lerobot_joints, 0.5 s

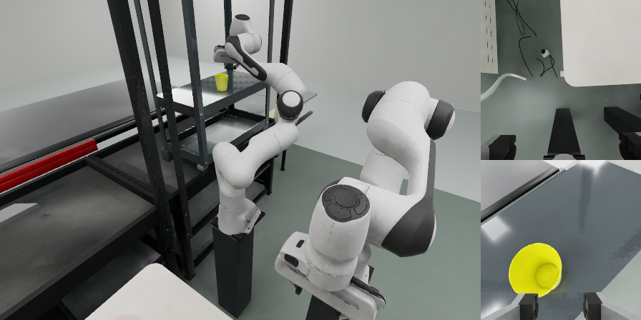R joints -30 -71 -56 -96 -70 88 72, -470 -631 511, -20 -43 -88, -78 62 -12, 36. L joints 0 -41 -1 -151 0 110 45, 329 245 308, -1 1 -100, -1 -100 -1, 78. Camera 671 297 861, -67 -51 -54, -60 80 0
{"right_j1.pos": -29.9, "right_j2.pos": -70.5, "right_j3.pos": -55.6, "right_j4.pos": -95.6, "right_j5.pos": -70.5, "right_j6.pos": 88.0, "right_j7.pos": 72.2, "right_grip.pos": 46, "left_j1.pos": -0.1, "left_j2.pos": -41.0, "left_j3.pos": -1.0, "left_j4.pos": -151.4, "left_j5.pos": -0.1, "left_j6.pos": 109.8, "left_j7.pos": 44.6, "left_grip.pos": 100}

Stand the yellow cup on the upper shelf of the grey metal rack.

{"done": true}
